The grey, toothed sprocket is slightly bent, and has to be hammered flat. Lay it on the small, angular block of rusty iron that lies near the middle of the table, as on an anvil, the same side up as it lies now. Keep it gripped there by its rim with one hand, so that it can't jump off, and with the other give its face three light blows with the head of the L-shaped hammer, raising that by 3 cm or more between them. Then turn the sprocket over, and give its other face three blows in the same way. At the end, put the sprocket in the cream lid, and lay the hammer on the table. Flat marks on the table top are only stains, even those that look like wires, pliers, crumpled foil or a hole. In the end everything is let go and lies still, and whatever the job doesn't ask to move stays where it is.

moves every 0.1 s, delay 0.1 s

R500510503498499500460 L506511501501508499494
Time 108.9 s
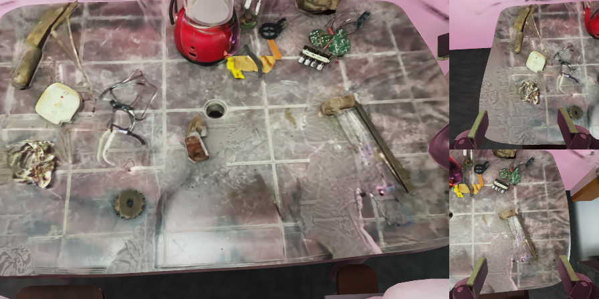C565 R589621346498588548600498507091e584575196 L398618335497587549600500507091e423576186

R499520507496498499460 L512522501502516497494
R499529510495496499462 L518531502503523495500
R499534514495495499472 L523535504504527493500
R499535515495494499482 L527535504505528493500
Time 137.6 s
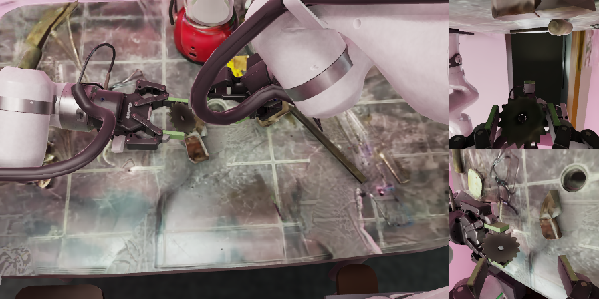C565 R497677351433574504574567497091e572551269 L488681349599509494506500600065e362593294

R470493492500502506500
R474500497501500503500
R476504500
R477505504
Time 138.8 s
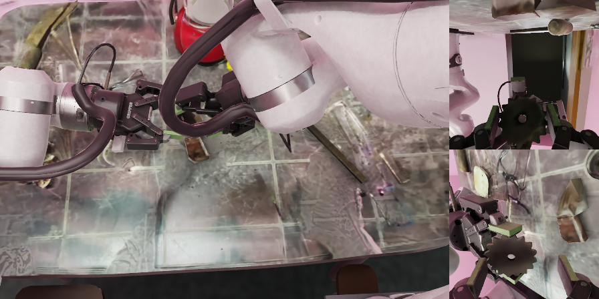C565 R486683348430572505572570494091e567553275 L488681349599509494506500600065e362593294

R487491506
R488491505
R488490505
R488491505
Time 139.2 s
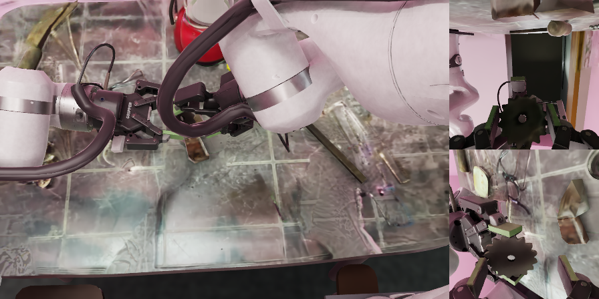C565 R485683348430572505571570494091e566553276 L488681349599509494506500600065e362593294

R490492504
R494494503
R498497502
hold
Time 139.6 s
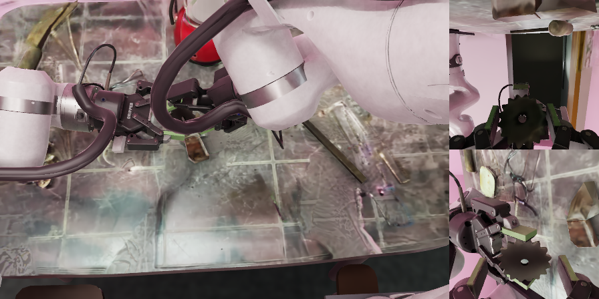C565 R482681349429570505570571496091e566553276 L488681349599509494506500600065e362593294

hold
R502501500
hold
hold
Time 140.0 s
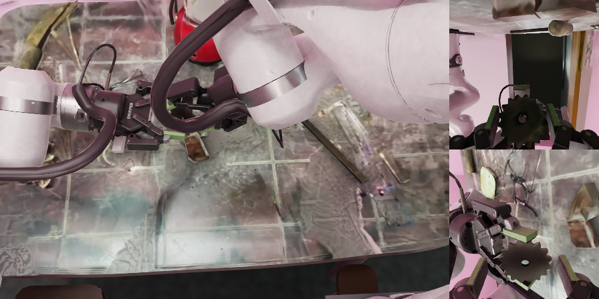C565 R483681349429570505570571496091e566553276 L488681349599509494506500600065e362593294

hold
hold
hold
R500499499499500500460
R500499499499500500460
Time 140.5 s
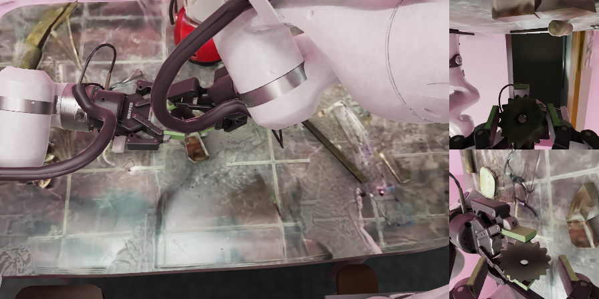C565 R483681349429571505570571496088e566553276 L488681349599509494506500600065e362593294

R500499499499500500460
R500499499499500500460
R499499498499500500460
R499499498499499500460
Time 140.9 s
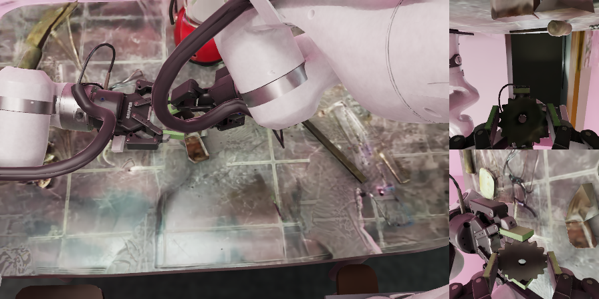C565 R483682350429571505571571496066e566553276 L488681349599509494506500600065e362593294

R499499498499499500460
R499499498499499500460
R499499498
R499499498
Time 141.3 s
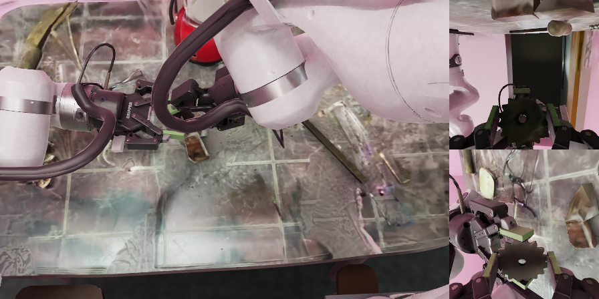C565 R483682350430571505571571495066e566553276 L488681349599509494506500600065e362593294

R499499498
R499499498
R499499498
R499499499
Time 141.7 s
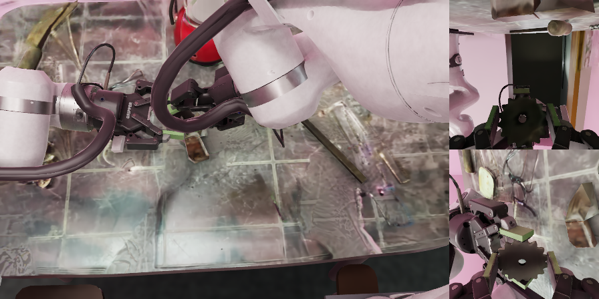C565 R483682349430571505571570495066e566553276 L488681349599509494506500600065e362593294

R499499499
hold
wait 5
L501499500500501500520
L501499500500501500520
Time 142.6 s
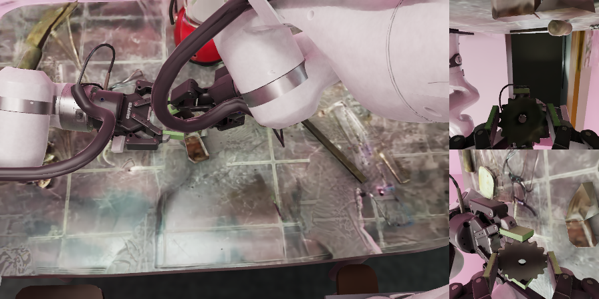C565 R483682349430571504571570495066e566553276 L488681349599509494506500600065e361593294

L501499500500501500520
R502500502 L499502501499500501512
R503500503 L497505501
R504500504 L497505501
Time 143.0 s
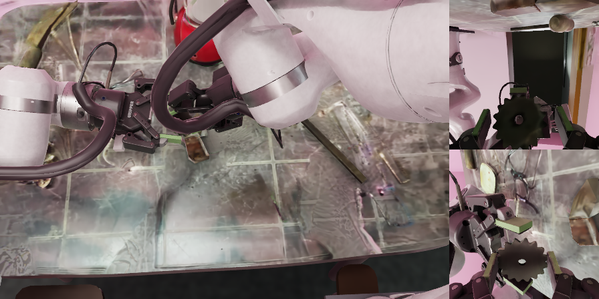C565 R482681348429570503570571496066e566553276 L489680348599508493507499600085e362593294

R504500504 L497505501
R504500504 L497505501
R503500503 L498504501
R503500503 L499503501
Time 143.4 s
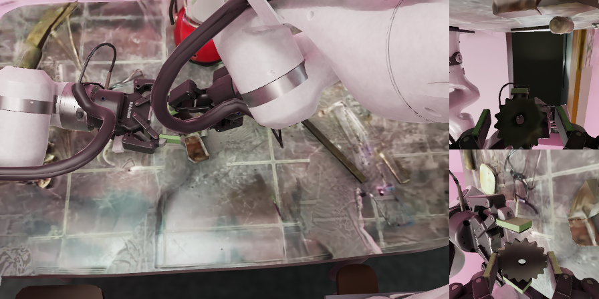C565 R482681349429570503570571496066e566553276 L488681348599508493507500600085e362593294

R502499502
R501499501
L485500503
L471498504
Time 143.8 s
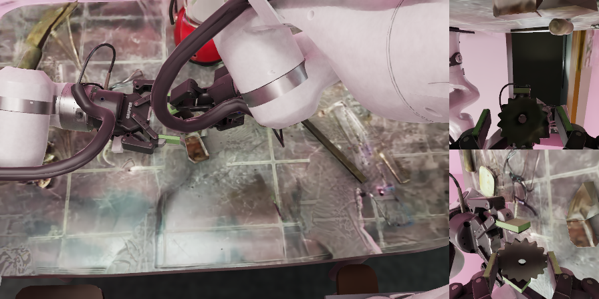C565 R483681349429571504571571496066e566553276 L487681349599509493507501600085e361592293

L457496505
L461493503
R501505499500500496490 L458492502
R503510498500499491490 L458492501e489491476
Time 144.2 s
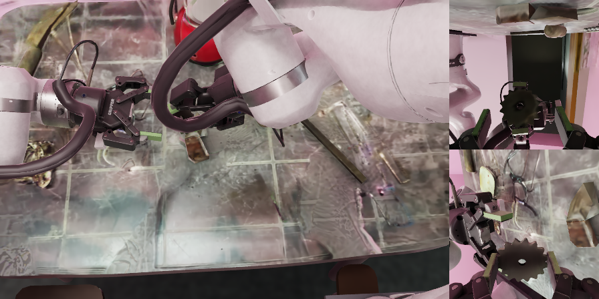C565 R483681350430571505571570495066e566553276 L476681351599510494506500600085e360590289

R504515498500498486490 L455492501e489492476
R501514497499498488490 L464492501
R501519496499497485490 L477493500523502495500
R502524497498497481490 L491494498547505493500
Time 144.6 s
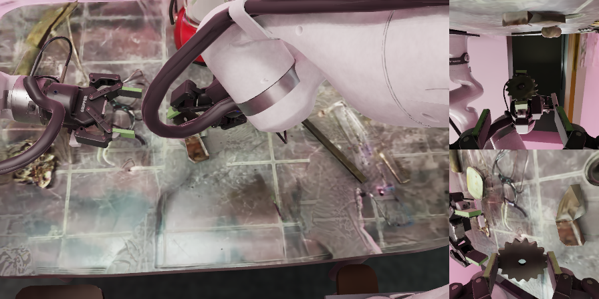C565 R485683349439579504579561497066e565553276 L464681351599511494507497600085e357588283

R504530497498496476490 L500494498566507490500
R503533497498496475490 L504492499575507488500
R503534498498496475490 L505493502578506486500e458556477
R505535500498497475490 L505492503580505485500e455564474
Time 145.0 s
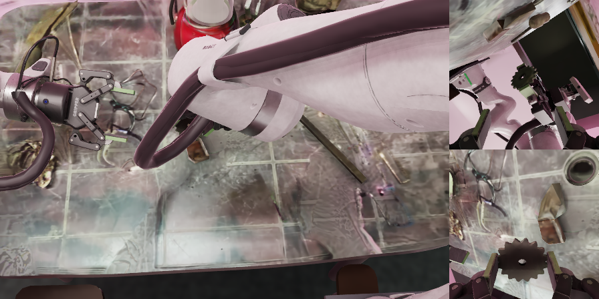C565 R487689348458591502591542500066e563554277 L463681349599514490516443581085e353592280

R506535502498497474490 L506490504581505483500
R506535503498497474490 L506488505581505482500
R505536501497497475490 L507487506581505482500
R505536502497497476490 L508486507582505482500
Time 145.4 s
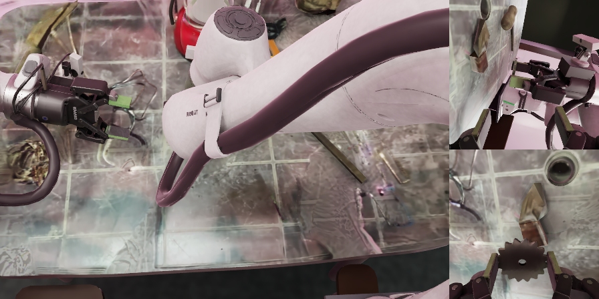C565 R490697347485599502599515504066e558557282 L462683348598515489515401504085e344606274

R504536503497498482490 L508485507575504483500e475570471
R504534504497499488490 L508484507565503484500e481563473
R504532504497499493490 L507483507554501486500
R505527504498499495490 L507483507542500488500
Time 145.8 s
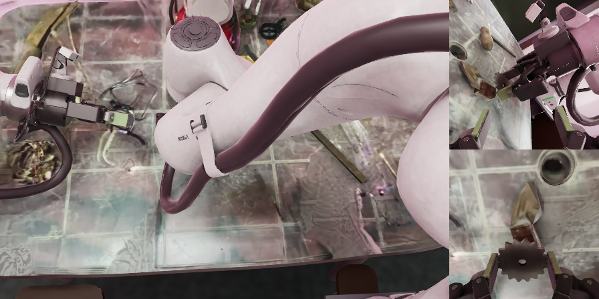C565 R490704347497600501600503505066e552560285 L463683349598514489504420440085e339620268

R505523503498499496490 L506483506542500489500
R503520503499499497490 L506484505543500489500
R502519503 L505484505546501489500e495529485
R501518503 L505484505540500489500e496523487
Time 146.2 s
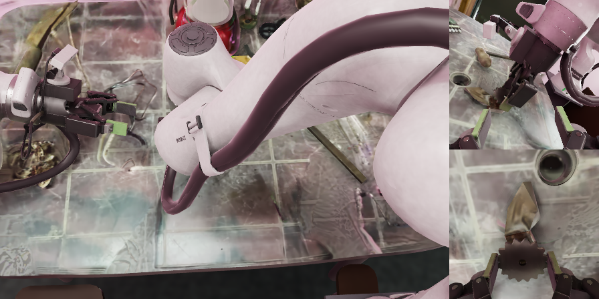C565 R491708347498600500600502504066e550562287 L463683349599513490498445416085e337627266

R501519503 L504485505527499491500
R501519503 L504486504516498494500
R501517503 L503487504509497496500
R501515503 L503488504506497496500e499502495
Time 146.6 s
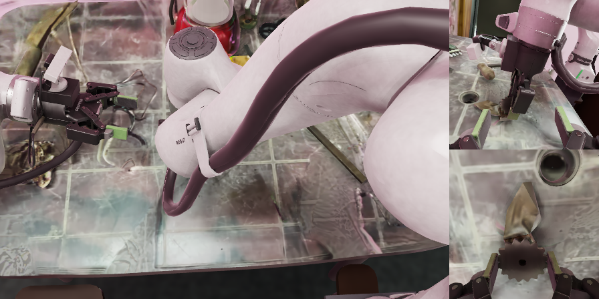C565 R491710348498600500600502504066e549563289 L464682349599511490494468405085e337630264

R501512503 L503488503505497496500e499502495
R502511503 L503488503504497496500
R502510502 L503488502502497496500
R502510502 L502490502501498497500
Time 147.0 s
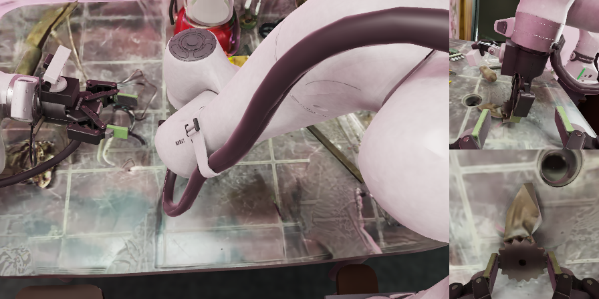C565 R490711348498600500600502504066e549564289 L464681350599511492495472404085e337630264

R502510502 L501493501
R501507502 L501497501
R500505501
R501505500
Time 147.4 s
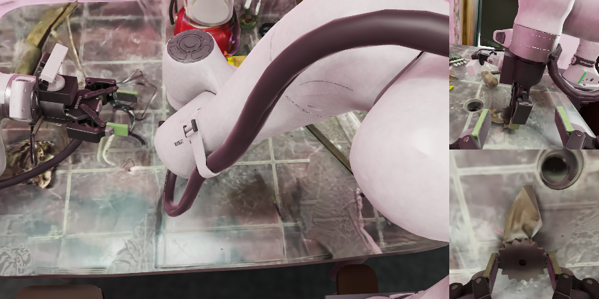C565 R490712348499600500600501505066e548564290 L464679350599509493496473404085e336630263

R502505499
R502505499
R502505499
R502505499499499499514 L504508502504505504500
R502505499499499499512 L508514504508510508500
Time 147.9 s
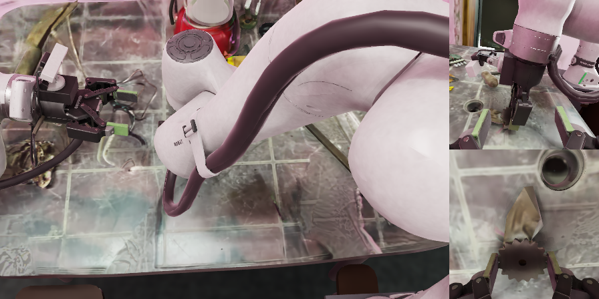C565 R490712349499600501600501505066e547564290 L465679350599508493496473404085e337630265

R502490499499499499512 L510518505510513511500
R503474499499500499506 L510521505510516513500e517473545
R503456500 L508522504510517514500e519469544
R503457498 L502519502508514513500
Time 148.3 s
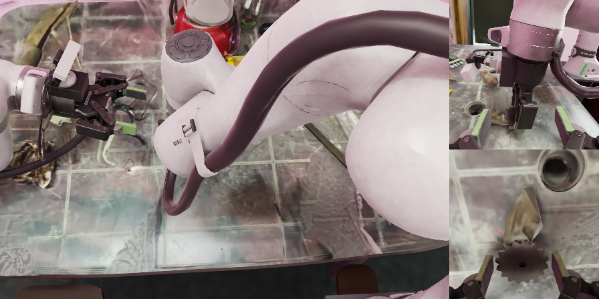C565 R490712349500600500600500505078e548564290 L469681352598514487490480403085e339629271

R517456500500496500500 L499521501509515514500
R530460501499492500500 L498522501510516515500
R533469500499491500500 L497520500509515514500
R543478501499489500500 L498520501509515514500
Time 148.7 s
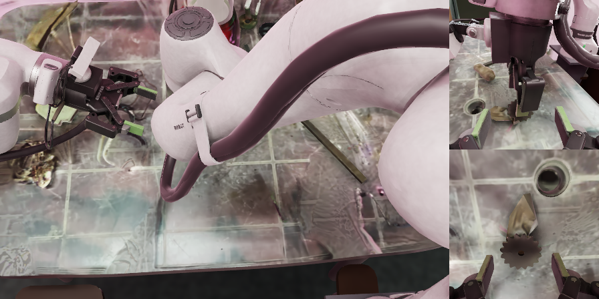C565 R493701353500600501600500509078e553560286 L472686353594526477480487403085e343623281

R548485501499487500500 L499520502509515513500
R553490502498484500500 L498520502509515514500
R544491500499487500500 L496517502507513512500
R543491501499487501500 L496517502508513512500
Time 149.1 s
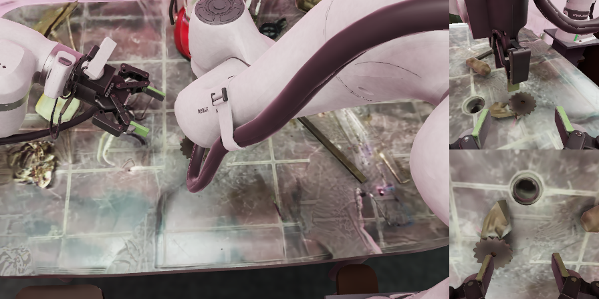C565 R504700356501600500598499519078e557559285 L474689354589534471472492404085e346620287

R543491501500486501500 L496517502508513513500
R547491503500484501500 L496519502509514514500
R539491502500487502500 L495516502508512512500
R540491503501487502500 L495516502508513513500
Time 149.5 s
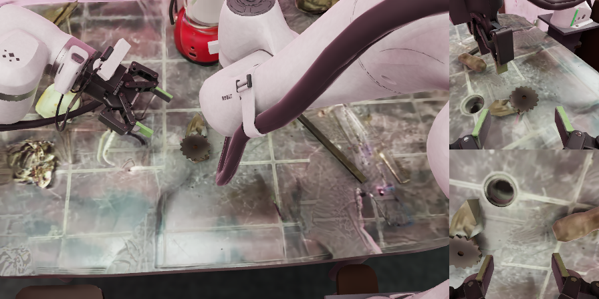C565 R517701360502600499595498531078e561558286 L477692355583544466464496407085e351617293

R541491504501486502500 L494516501508514513500
R545492505501484502500 L494518501509515514500
R537491502501487502500 L493515502507512513500
R539491503501487502500 L496517501507512513500
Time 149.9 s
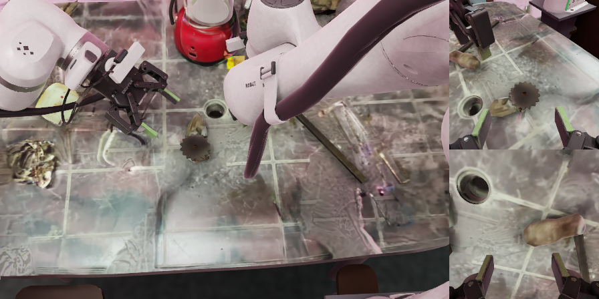C565 R528701364502600499591498542078e564557287 L479695355577552461455500411085e355614298

R540492504501486503500 L497519500507511513500
R544492505501484503500 L498522499508512513500
R536492503501487503500 L496520500506510512500
R534499502501488503500 L504524495504507510500
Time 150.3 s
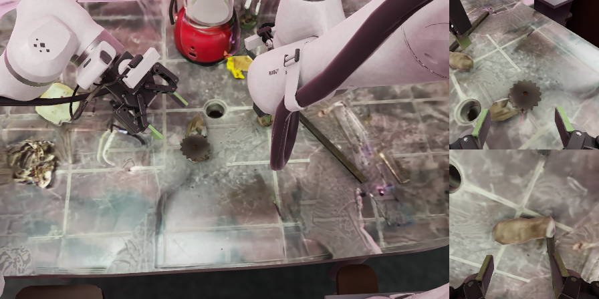C565 R540702368503600499585498553078e567557288 L482698354570558459448502415085e360611302

R530504501501488503500 L510526491503505508500
R527508501501489503500 L513527489503503507500
R519515500500492503500 L513525490502502506500
R510519499500495503500 L511522490502501506500e510504509
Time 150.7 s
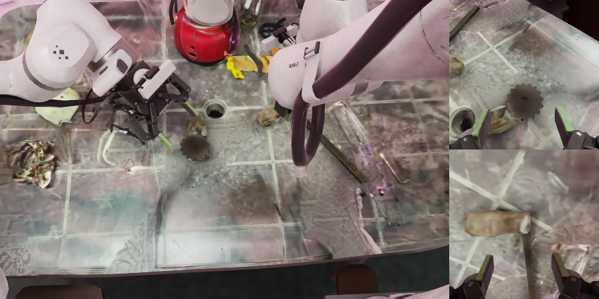C565 R548704370503600500580498561078e569557290 L487702351567560457445501417085e364611306

R503521498500497503500 L507518492502500505500
R500518498501498503500 L504515495501500505500
R498514498501498503500 L503514496501499504500
R498510499501499503500 L502513497501499504500
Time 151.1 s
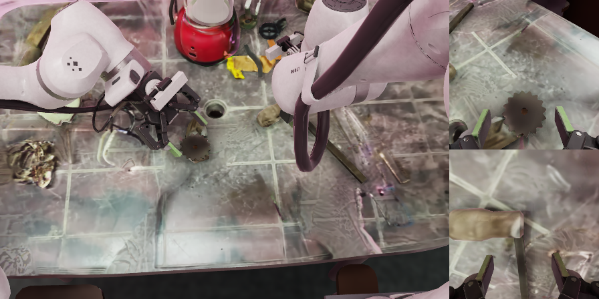C565 R551711370503600499578498563078e568560294 L491706348566562456444501417085e366612308

R497507499501499503500 L502513498501499504500
R497506499501499503500 L502513498500499504500
R496505499501499503500 L502513498500499504500
R496506499500499503500 L502514498501500504500
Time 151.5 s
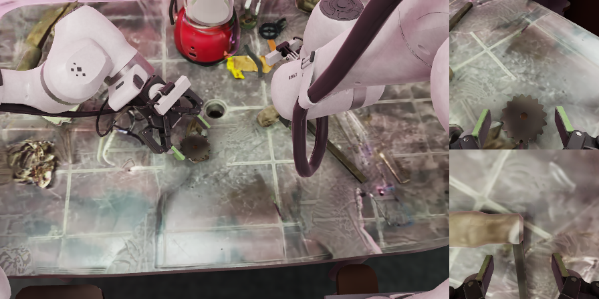C565 R551714370503600500578498562078e567561297 L492707347566561457444501417085e366613309

R496503499500499503500 L501512499501500504500
R496501500500499503500 L499510500501500504500
R496498501501499503500 L498509501501499504500
R496497502501499504500 L497508502501499504500
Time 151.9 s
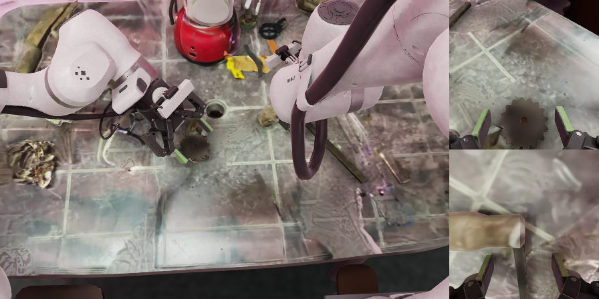C565 R551716370503600499578498563078e566562298 L494708346566561456444502417085e367614309

R496496501501499504500 L496508502501499504500
R496496501501499503500 L496508502501499504500
R498496500 L497506502500500504500
R499496500 L498504501
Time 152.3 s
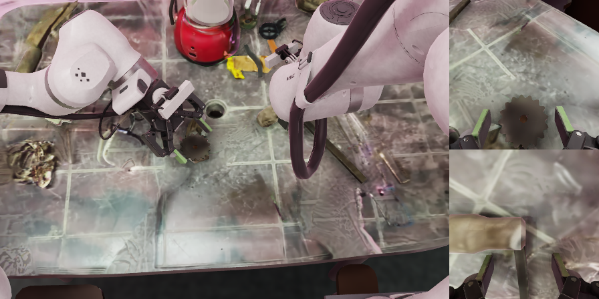C565 R550716370501600500578499563078e566562298 L493710346565563457444501417085e367614309

R499497499 L500502501
R500497498
R500497498 L499501502
R500497498 L498501502
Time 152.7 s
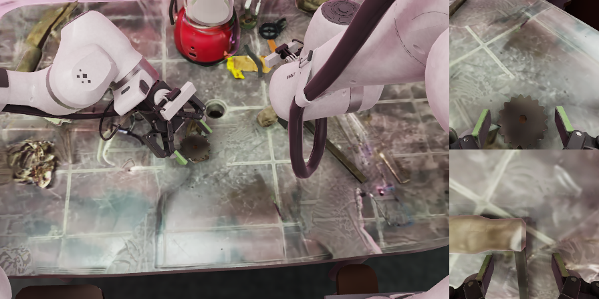C565 R550716370500600500577500563078e567562298 L493710346564564457444500417085e367614310

R500497498 L498500502
R500498497
R501499497
R501500496
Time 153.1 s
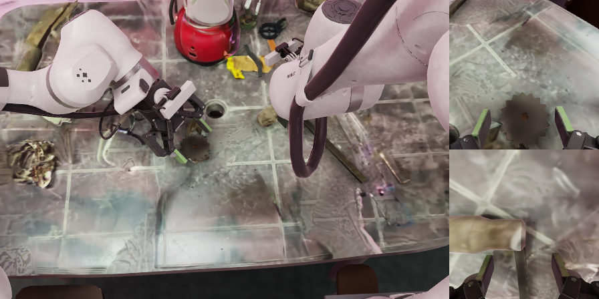C565 R550715370500600500577500563078e567562298 L493710347564564458445500417085e368614310

R500500497 L499500498
L499500498
hold
hold
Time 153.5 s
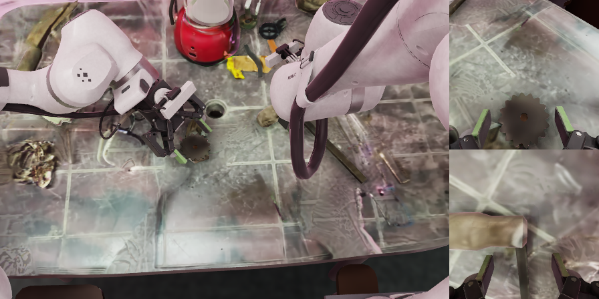C565 R550715370500600500577500563078e567562297 L493711347564564457444499417085e368614310

hold
hold
R500500500500500500460 L500499500501500500460
R500500500500500500460 L500499500501500500460
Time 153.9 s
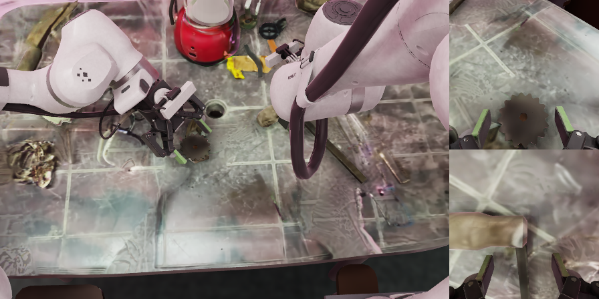C565 R550715370500600500577500563076e567562297 L493711346563564457444499417083e368614310

R500500500500500500460 L500499500501500500460
R500500500500500500460 L500499500501500500460
R500500500500500500460 L500499500501500500460
R500500500500500500460 L500499500501500500460
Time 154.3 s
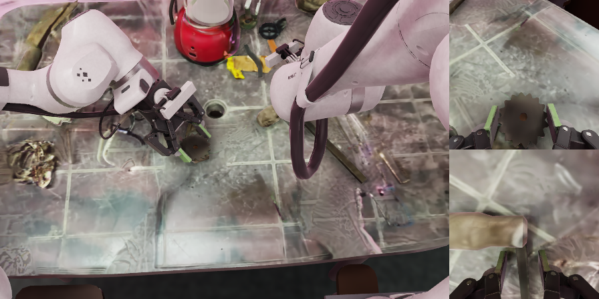C565 R550715370500600500577500563041e567562297 L493711346563564457444499417066e368614310

R500500500500500500464 L500501500501500500460
R500500500500500500474 L500502500
R499485500503497496484 L500502500
R499470499507494491486 L500502500
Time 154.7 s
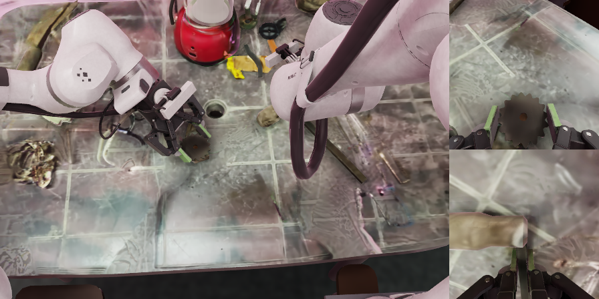C565 R550715370500600500577500564014e567561297 L493711346563564457444499417066e368614310

R499463498509493489486 L500502500
R495457495514493487486 L500502500
R492456492517493486490 L500502500
R490457489520493485490 L500502500
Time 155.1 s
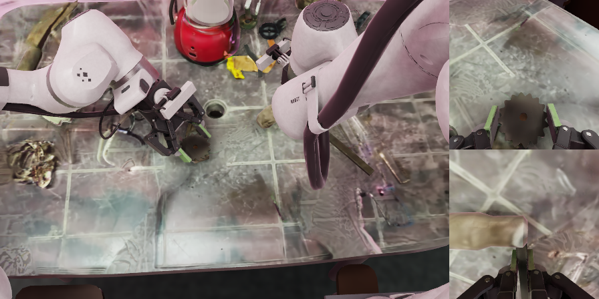C565 R549707369514598511569482570014e566558289 L493711346563564457444499417066e368614310

R487459486522493486490 L500502500
R486460485523493486490 L500502500
R488460486523493485490 L500502500
R489459489523493484490 L500502500
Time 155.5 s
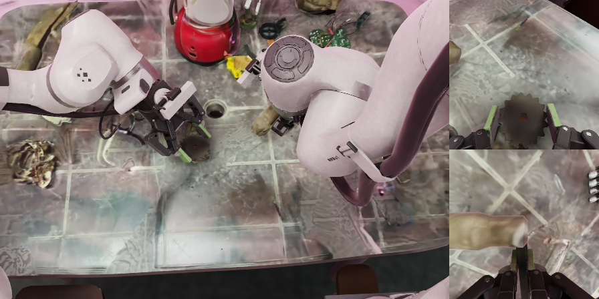C565 R545699362526591533557458571014e568554279 L493711346563564457444500417066e368614310

R489458492524493484490 L500502500
R486458494524493484490 L499502500
R484459494525492484490 L499502500
R482460495525491484490 L499502500
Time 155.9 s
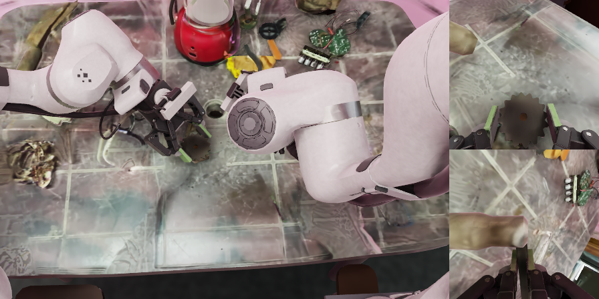C565 R541692357536577552542436565014e570551272 L493711347563565457444500417066e368614310

R481462496526491484490 L499502500
R478463497527489487490 L499502500
R474465497528487490490 L499502500
R470467497528485492490 L499502500
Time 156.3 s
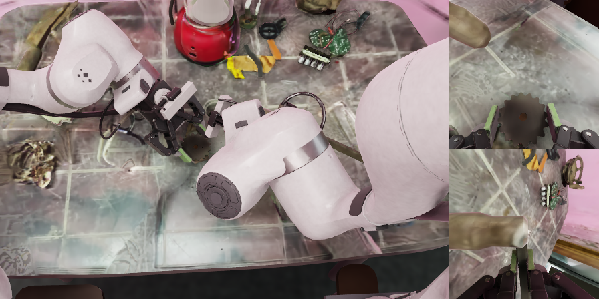C565 R536685352539558571526419552014e568551268 L493711347563565457444500417066e368614310

R468469497528485493490 L499502500
R465473497528485493490 L499502500
R462476498528484493490 L499502500
R462480499527485493490 L499502500
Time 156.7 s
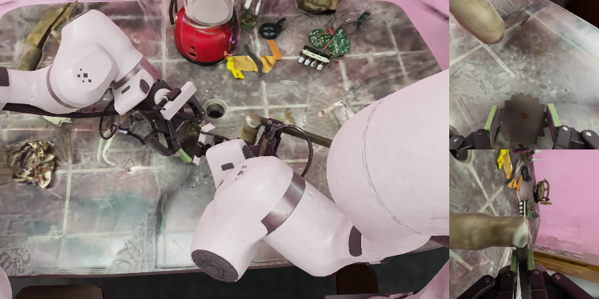C565 R529679348531537588513407534014e563552266 L493711347563565457444500417066e368614310

R463484499524486494490 L499502500
R466486501521488495490 L499502500
R472488504516491497490 L499502500
R474488506514492498490 L499502500
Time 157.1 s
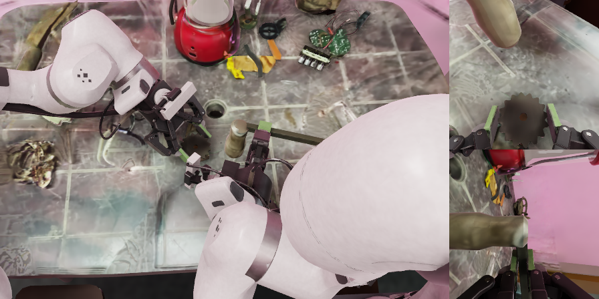C565 R523677344522519596504402519014e554554266 L493711347563565457444500417066e368614310

R475487506513493499490 L499502500
R476486505513493499490 L499502500
R476487504513493499490 L499502500
R476488503512493499490 L499502500
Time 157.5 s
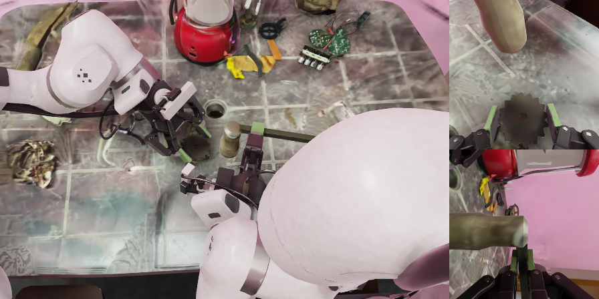C565 R520676344518511598501401511014e549557267 L493711347563565457444500417066e368614310

R476488503512494499490 L499502500
R477489503511494500490 L499502500
R480489504509495501490 L499502500
R482490505508496501490 L499502500
